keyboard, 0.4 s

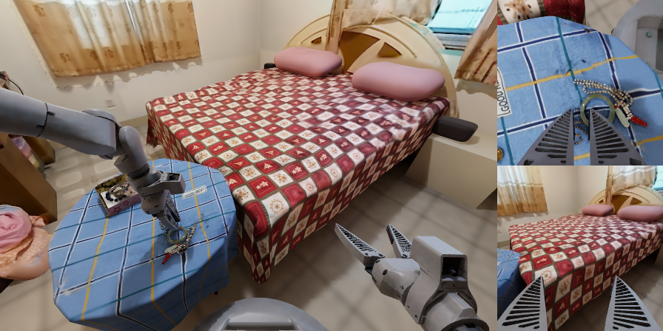R 278 433 290, -1 36 93, 100 4 0, 119. L -260 582 420, 16 99 2, 11 0 -99, 26. Base. Camera 613, -1 62 79, 100 1 0

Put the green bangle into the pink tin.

L> d1 f11 s1 x7
